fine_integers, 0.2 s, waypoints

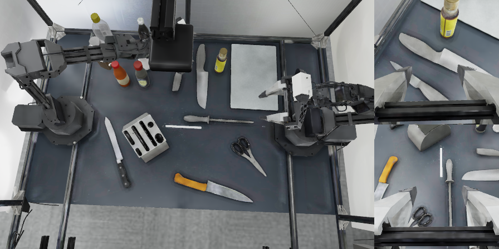R 0 -244 298, -1 81 -58, 100 1 0, 62. L 230 0 185, 35 -58 -74, -87 -50 -2, 61. Camera -267 -27 1037, 26 1 -96, 5 -100 0
49,-24417,29785,-16433,-16508,-8448,6220,22966,-22,18478,22842,-13324,9051,6088

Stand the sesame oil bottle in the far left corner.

57,-24417,29783,-16440,-16507,-8449,6220,23642,-3441,19828,22278,-13479,9150,6196
